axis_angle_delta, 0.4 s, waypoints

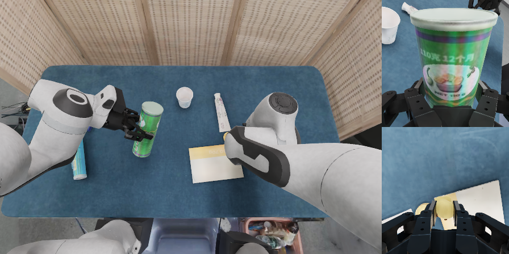R 419 -170 95, -3 2 -100, -100 0 3, 23. L 386 187 188, 7 -72 -69, -78 -47 42, 65. Camera 170 14 861, 34 4 -94, 15 -99 2

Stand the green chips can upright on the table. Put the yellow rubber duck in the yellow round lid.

right position: 3.2 4.3 -0.2; rotation: -0.65 -0.76 -0.01 1.3; gripper: 0.0
left position: -3.1 -3.3 -2.3; rotation: -0.48 -0.59 -0.65 23.6; gripper: 2.5
